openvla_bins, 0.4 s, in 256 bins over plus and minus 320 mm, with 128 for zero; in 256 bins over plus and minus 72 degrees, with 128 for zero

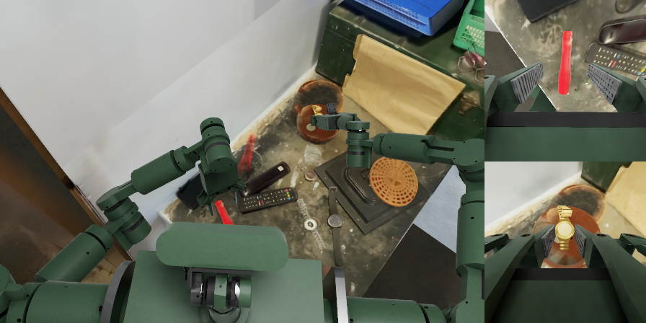R 270 -149 1348, -9 -16 98, 99 -12 7, 34. L -55 132 1159, 4 60 80, 89 -38 24, 73. Camera 1145, 0 -53 -85

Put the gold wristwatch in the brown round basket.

128 132 134 128 128 128 84 128 128 128 128 128 128 225
